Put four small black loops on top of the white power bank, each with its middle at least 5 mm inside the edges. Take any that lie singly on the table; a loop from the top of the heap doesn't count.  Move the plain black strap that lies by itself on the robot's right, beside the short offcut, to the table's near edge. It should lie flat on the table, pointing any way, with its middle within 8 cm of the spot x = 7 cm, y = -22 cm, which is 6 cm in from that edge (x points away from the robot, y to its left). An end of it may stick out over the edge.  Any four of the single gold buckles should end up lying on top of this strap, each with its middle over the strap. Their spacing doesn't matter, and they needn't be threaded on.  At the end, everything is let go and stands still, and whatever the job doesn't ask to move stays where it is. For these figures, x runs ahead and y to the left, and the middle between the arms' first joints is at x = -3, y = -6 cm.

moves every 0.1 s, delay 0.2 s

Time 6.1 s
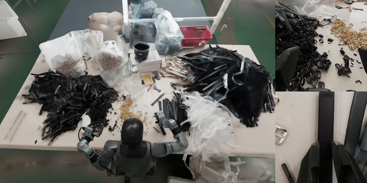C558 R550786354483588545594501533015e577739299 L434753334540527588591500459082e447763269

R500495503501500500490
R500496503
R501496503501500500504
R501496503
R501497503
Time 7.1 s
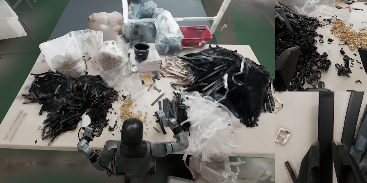C558 R550784355482587546594502533015e578737299 L434753334540527588591500459082e447763269

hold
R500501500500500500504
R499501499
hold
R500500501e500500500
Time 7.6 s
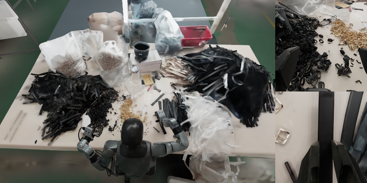C558 R550784355482587546594502533015e578737299 L434753334540527588591500459082e447763269

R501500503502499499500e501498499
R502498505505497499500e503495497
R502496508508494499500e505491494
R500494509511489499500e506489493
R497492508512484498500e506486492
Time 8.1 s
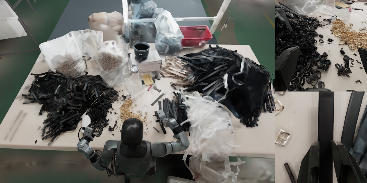C558 R551784356482586548594500535015e578736298 L434753334540527588591500459082e447763269

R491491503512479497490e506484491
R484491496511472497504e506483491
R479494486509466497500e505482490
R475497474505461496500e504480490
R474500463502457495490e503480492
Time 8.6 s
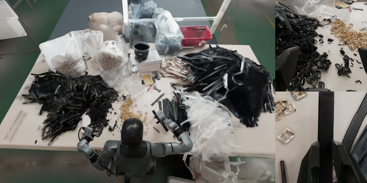C558 R547780356466578553576489564015e581728294 L434753334540527588591500459082e447763269

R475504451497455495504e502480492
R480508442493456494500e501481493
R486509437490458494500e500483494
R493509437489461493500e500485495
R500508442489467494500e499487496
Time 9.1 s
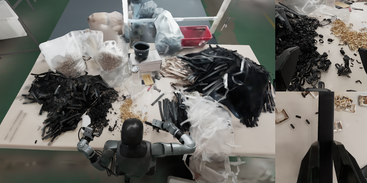C558 R537781336447582521522489597015e582720291 L434753334540527588591500459082e447763269

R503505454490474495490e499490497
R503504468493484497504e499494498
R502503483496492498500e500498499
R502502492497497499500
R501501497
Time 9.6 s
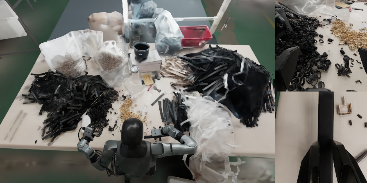C558 R537782319450586494487500599015e582716290 L434753334540527588591500459082e447763269

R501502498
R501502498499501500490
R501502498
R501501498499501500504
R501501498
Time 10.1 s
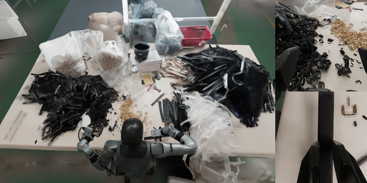C558 R537782318450586492485501599015e582716290 L434753334540527588591500459082e447763269

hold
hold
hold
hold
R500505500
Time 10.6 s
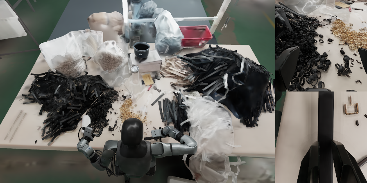C558 R537783318450586492486501599015e582716290 L434753334540527588591500459082e447763269

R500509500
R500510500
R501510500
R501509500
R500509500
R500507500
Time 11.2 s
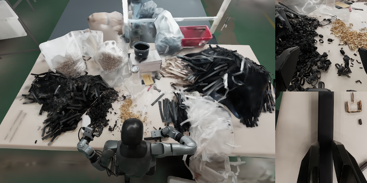C558 R537786318449586492486501599015e582719290 L434753334540527588591500459082e447763269

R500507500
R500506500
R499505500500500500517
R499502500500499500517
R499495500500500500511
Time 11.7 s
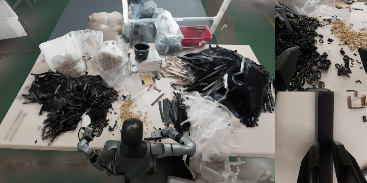C558 R538789318450586492486501599020e582721290 L434753334540527588591500459082e447763269

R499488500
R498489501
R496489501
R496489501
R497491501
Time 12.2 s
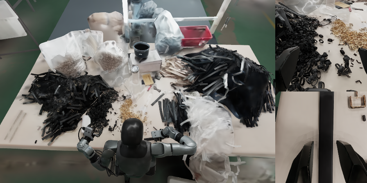C558 R538787318451587492486502599030e582719290 L434753334540527588591500459082e447763269

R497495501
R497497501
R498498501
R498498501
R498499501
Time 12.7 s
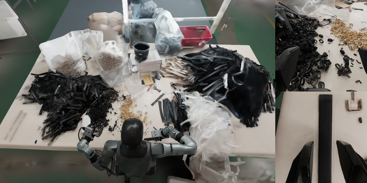C558 R538785318451587492486502599030e582717290 L434753334540527588591500459082e447763269

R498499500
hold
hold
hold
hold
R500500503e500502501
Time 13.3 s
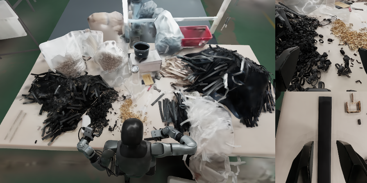C558 R538785318450586492486501599030e582718290 L434753334540527588591500459082e447763269

R500501511501501501500e500508503
R500502522501502503500e500515507
R499504531501503505500e499522513
R496505537500503506500e496525519
R492504538498502507500e492527525
R488503538497500506500e489525529
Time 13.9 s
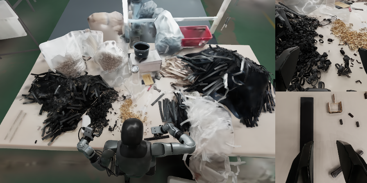C558 R536785327445584495488498599030e582723293 L434753334540527588591500459082e447763269

R485500536496498506500e485521532
R483498532496497505500e483516532
R484498526496496503500e483511529
R486497520497496502500e485507523
R491497513498497501500e489503516
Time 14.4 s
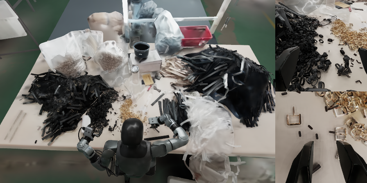C558 R528784344437577490485500599030e576733306 L434753334540527588591500459082e447763269

R497498507e495501507
R499498503
R499498502
R499497503
R499497503
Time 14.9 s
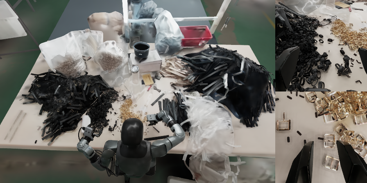C558 R526784347437576487482502598030e573735311 L434753334540527588591500459082e447763269

R499497503
R499497503
R499498502
R499499502
hold
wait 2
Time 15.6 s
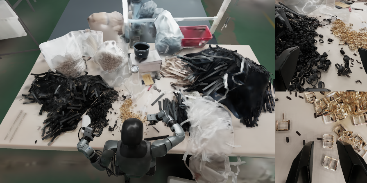C558 R526784347436576487482502598030e573735311 L434753334540527588591500459082e447763269

hold
R501504502500503500500
R503509505500506500500
R503512504500505500500
R502513502500503499500
R501513500
R501514498
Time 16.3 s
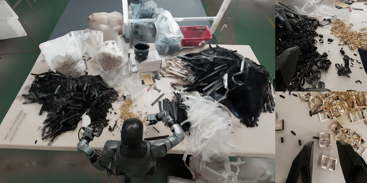C558 R526786349435576491487501599030e572736311 L434753334540527588591500459082e447763269

R502512497
R502509498
R501509498
R501508497
R502506497
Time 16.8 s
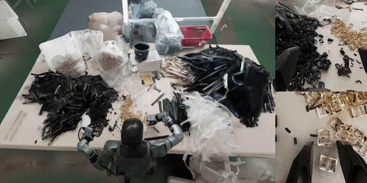C558 R526790349435576491487500599030e571738312 L434753334540527588591500459082e447763269

R503506496498500499480
R503506496498501499480
R502506495497500499489
R502506495497500499494
R503500495497500498494
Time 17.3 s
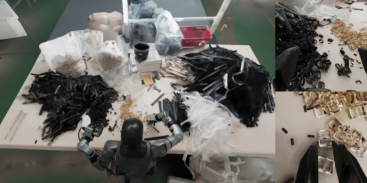C558 R526790350435575493487499599017e571738312 L434753334540527588591500459082e447763269

R502493495498500499494
R501488495498500499504
R499483498
R497479501
R497483503
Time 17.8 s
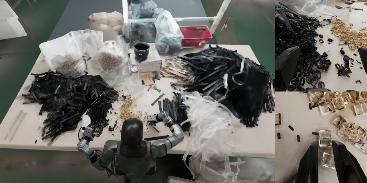C558 R527788348437577490487503599017e572737311 L434753334540527588591500459082e447763269

R497489503
R497494503
R498494503
R498494503
R498494503
